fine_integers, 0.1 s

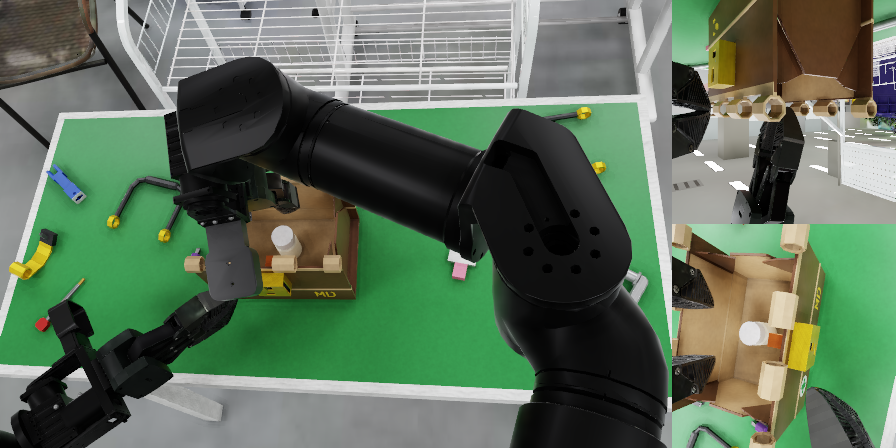R 488 45 205, 24 4 -97, -22 98 -1, 40. L 374 74 198, 65 -76 0, -2 -1 100, 0. Camera 157 -198 915, 40 19 -90, 10 -98 -16
48833,4499,20469,-3167,28745,228,3998,37355,7411,19763,15004,5418,5687,0

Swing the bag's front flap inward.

48497,3568,22654,-2925,28513,284,4052,37371,7432,19766,15004,5419,5689,0
